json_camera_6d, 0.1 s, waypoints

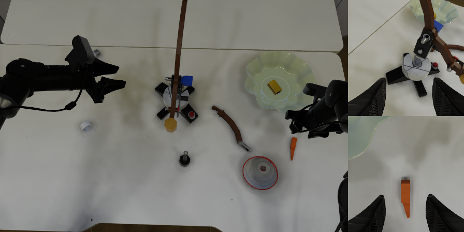R 363 42 841, -2 40 92, 95 29 -10, 38. L -144 -99 749, 79 -9 60, 43 78 -45, 44. Camera 863, 0 -38 -93
{"right": {"position": [0.363, 0.042, 0.841], "rotation": [0.304, -0.871, 0.385, 0.952, 0.287, -0.101], "gripper": 0.038}, "left": {"position": [-0.144, -0.099, 0.749], "rotation": [0.426, -0.621, -0.658, 0.433, 0.779, -0.454], "gripper": 0.044}}

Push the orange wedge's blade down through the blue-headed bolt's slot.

{"right": {"position": [0.364, 0.043, 0.841], "rotation": [0.304, -0.872, 0.384, 0.952, 0.287, -0.101], "gripper": 0.039}, "left": {"position": [-0.157, -0.117, 0.737], "rotation": [0.383, -0.511, -0.770, 0.436, 0.834, -0.337], "gripper": 0.045}}
